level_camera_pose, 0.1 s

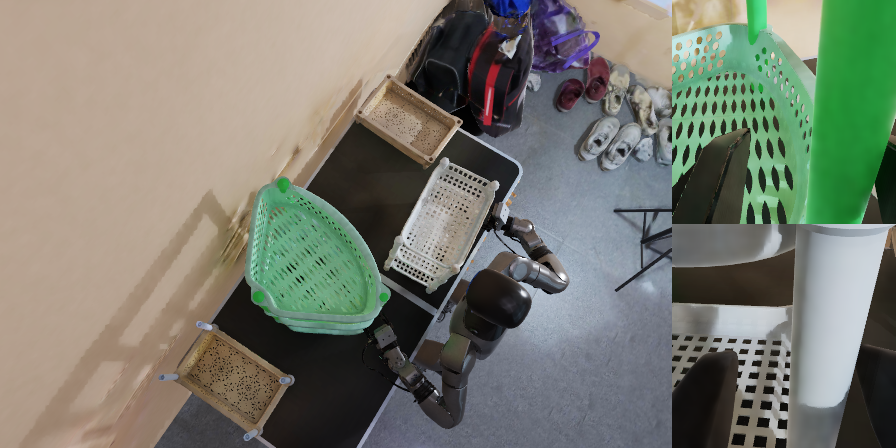R 430 1531 491, -93 12 36, 36 1 93, 44. L 99 1494 169, -51 8 86, 86 -1 51, 43. Camera 1669, 0 96 28, 100 0 0
R608883373407512536536501593044 L525873292449508586586499551043

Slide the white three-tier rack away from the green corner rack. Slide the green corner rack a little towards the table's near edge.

R610883373406514530531501595044 L526873293436507576576499565044
